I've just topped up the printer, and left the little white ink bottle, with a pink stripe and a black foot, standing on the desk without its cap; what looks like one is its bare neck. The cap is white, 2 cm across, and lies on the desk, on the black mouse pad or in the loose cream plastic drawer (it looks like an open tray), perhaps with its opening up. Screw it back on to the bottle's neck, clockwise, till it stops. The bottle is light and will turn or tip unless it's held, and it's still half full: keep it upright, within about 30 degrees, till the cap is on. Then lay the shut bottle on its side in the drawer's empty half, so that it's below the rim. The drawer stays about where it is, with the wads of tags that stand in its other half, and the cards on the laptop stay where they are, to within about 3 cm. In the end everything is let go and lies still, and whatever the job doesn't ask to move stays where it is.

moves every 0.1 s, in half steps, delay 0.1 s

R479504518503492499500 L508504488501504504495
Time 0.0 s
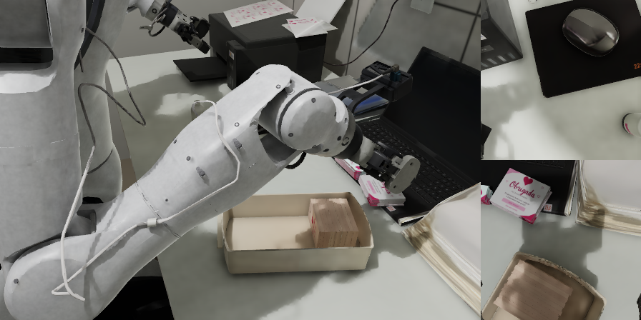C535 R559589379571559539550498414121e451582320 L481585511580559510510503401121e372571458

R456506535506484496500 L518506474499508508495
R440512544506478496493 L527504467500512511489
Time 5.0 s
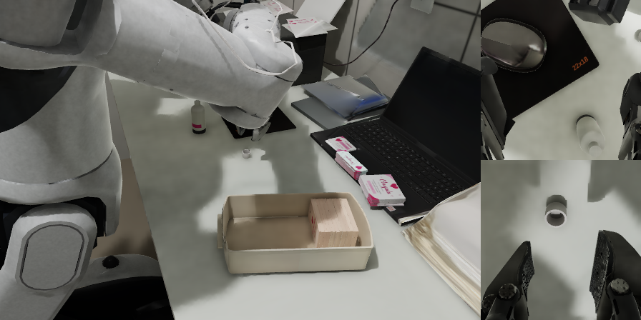C535 R504622448500600499584500446044e503548371 L501591484558581487478500403085e388559500

R497500503e506490500
hold
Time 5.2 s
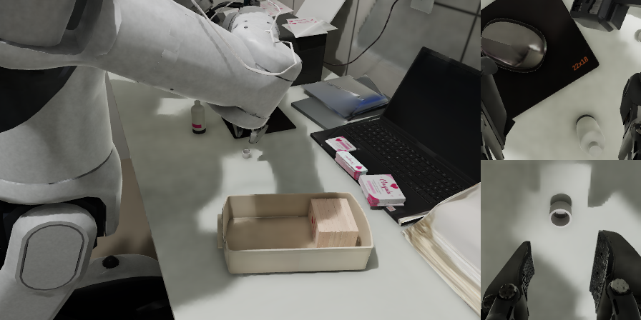C535 R504622448499600499584500446044e504548371 L501591484558581487478500403085e388559500

hold
hold
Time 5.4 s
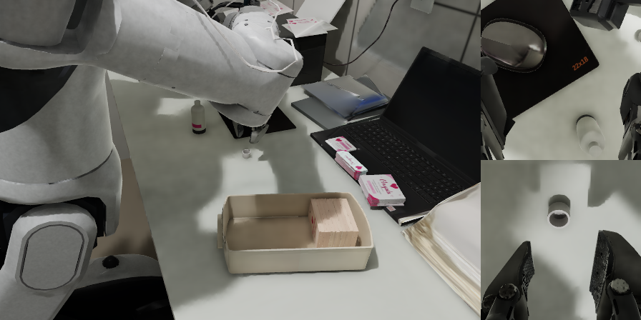C535 R504622448500600499584500446044e504548371 L501591484558581487478500403085e388559500

hold
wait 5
R498516499
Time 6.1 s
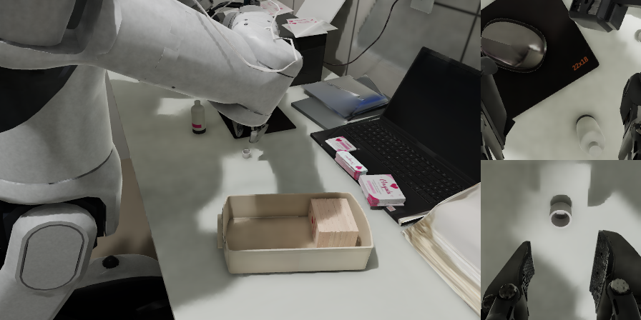C535 R504622448500600499584500446044e504548371 L501591484558581487478500403085e388559500

R499530497
R494536494
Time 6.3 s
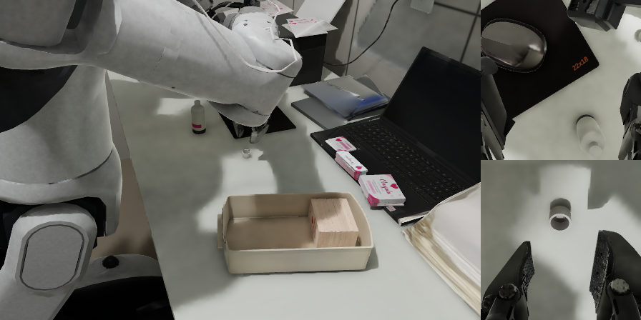C535 R504624448500600500584500446044e503549371 L501591484558581487478500403085e388559500

R495530496e502494501
R494522498e507488505
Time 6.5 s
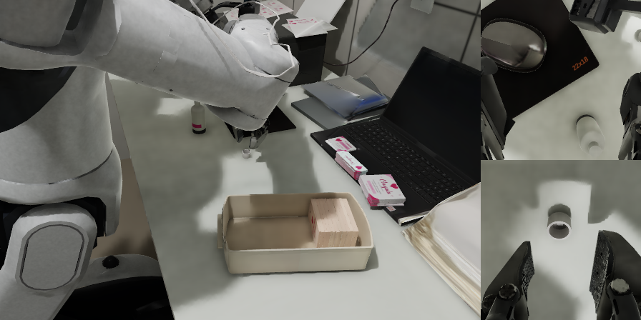C535 R503628448498600500584501446044e503549371 L501591484558581487478500403085e388559500

R505514498499500497492
R503514497500500500492
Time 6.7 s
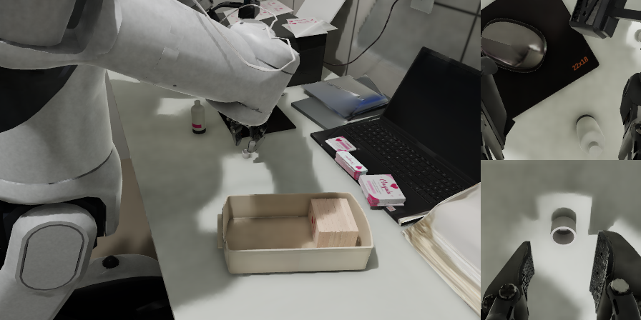C535 R503629448500600499584500446041e503548372 L501591484558581487478500403085e388559500

R501516498500500500495
R497518497
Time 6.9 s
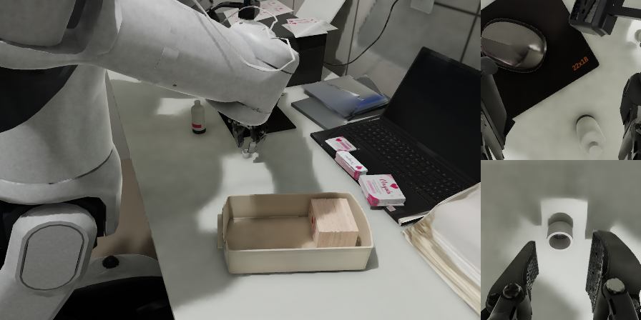C535 R504630448500600500584500446037e503548372 L501591484558581487478500403085e388559500

R496516499e502490505
R496510499500498500463e505488504
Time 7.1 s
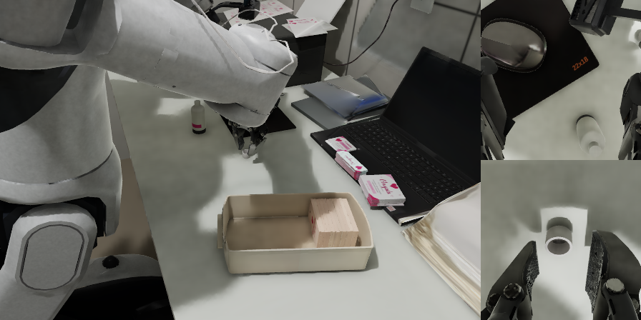C535 R503631448499600500584501446037e503548372 L501591484558581487478500403085e388559500

R507502498499498497463
R503500499500500500477
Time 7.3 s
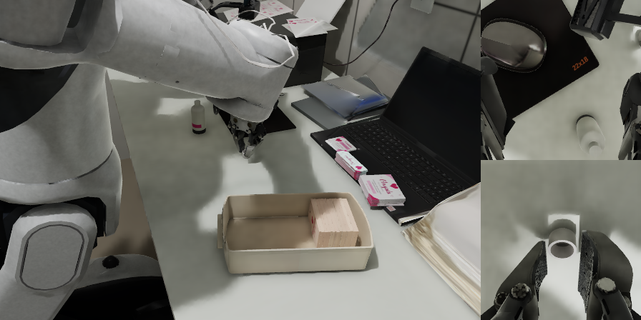C535 R503632448500600500584500446019e503547373 L501591484558581487478500403085e388559500

R500500500500500500482
R500500500500500500482
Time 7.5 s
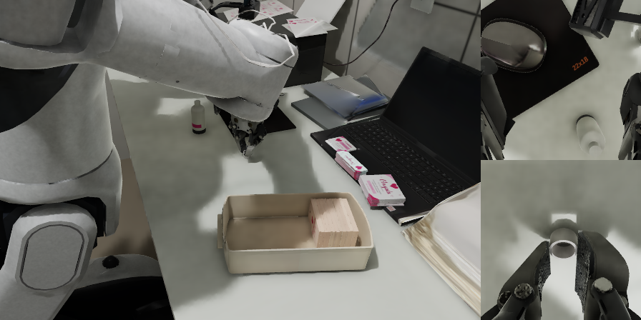C535 R503632448500600500584500446019e503547373 L501591484558581487478500403085e388559500

R501500498500500500482
hold
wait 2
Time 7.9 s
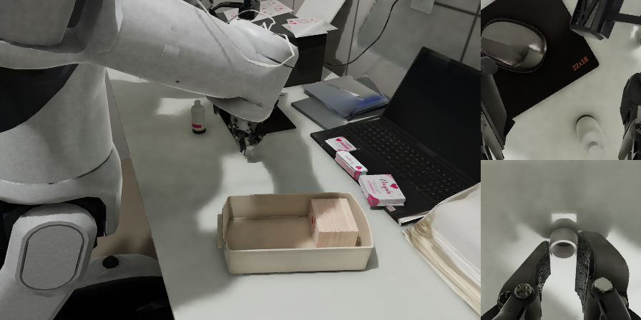C535 R503632448500600500584500446019e503547373 L501591484558581487478500403085e388559500

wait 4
R500474500 L500502487494510494493
R500446500 L500502475488520487493
R504418501522490497490 L497506465481526481490
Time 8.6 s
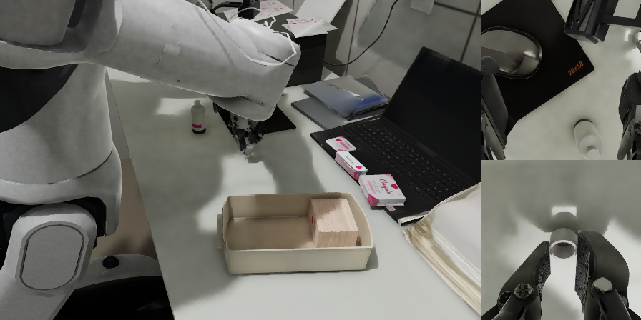C535 R503627447500600499584500446019e506545370 L501591481560577479470497405079e386558499

R506406496542482496490 L500508460477532475494
R507414486553476495490 L498510457473534474491
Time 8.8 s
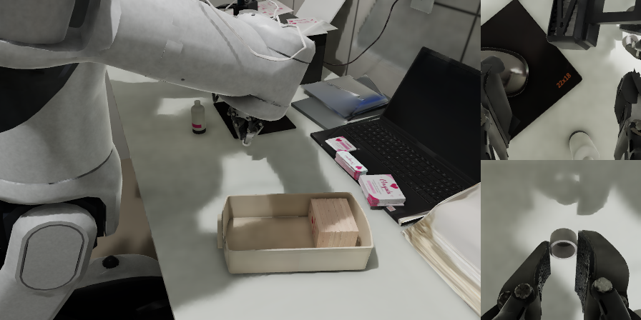C535 R503621448501600509587504450019e509544365 L502591477564570469461494408075e384558498

R503426486559472495490 L498510457473532474494
R500436481561472496490 L498510457473532474491
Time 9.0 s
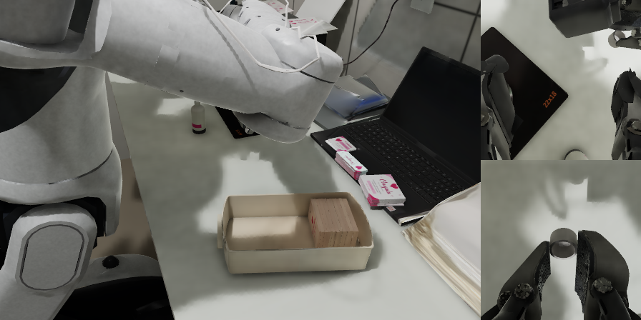C535 R505610447501594535592513464019e513545347 L502591471566557450445490417069e382559496

R499440478559474495490 L498510457473534474494
R501448479559474495490 L501508456474534472491e532516494
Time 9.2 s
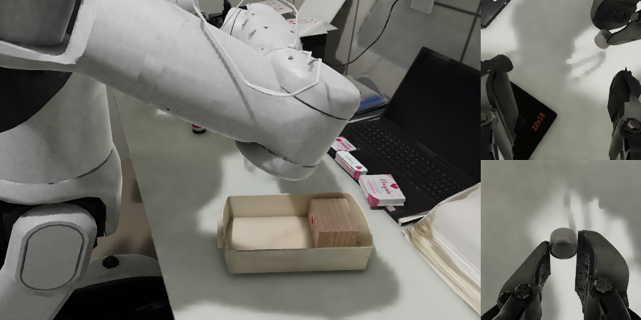C535 R505603445498583555596517477018e513546333 L502591466563545437434489426064e383561495

R501458479557474495490 L503506456474534472494e541480540
R503472473556476497490 L502510454475536474491
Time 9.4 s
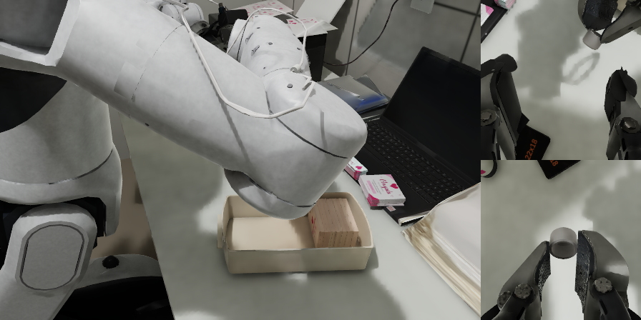C535 R505598444493569572598519492018e510547321 L502591461560530426425490435059e387560497

R503480473556476497490 L497512454478538473494
R507492473556476497490 L498512446476540472491e600464554
